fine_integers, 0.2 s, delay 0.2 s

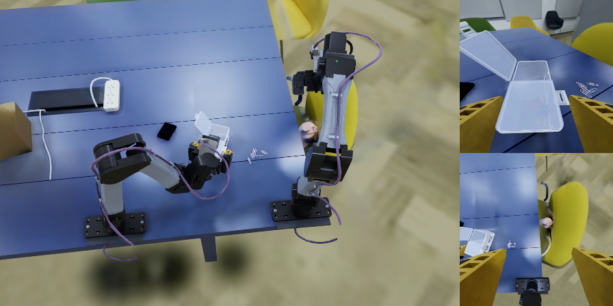R 275 -356 305, 48 0 -88, -2 -100 -1, 93. L 227 -34 72, 86 -37 -35, -40 -92 0, 92. Camera -470 -26 1196, 51 -5 -86, -9 -100 0
27540,-35629,30509,-30369,432,-7716,9300,22652,-3353,7221,23543,-4853,16350,9176

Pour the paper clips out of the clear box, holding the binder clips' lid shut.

27532,-35627,30519,-30369,430,-7717,9300,18378,-1493,13559,21525,-4502,16222,9297
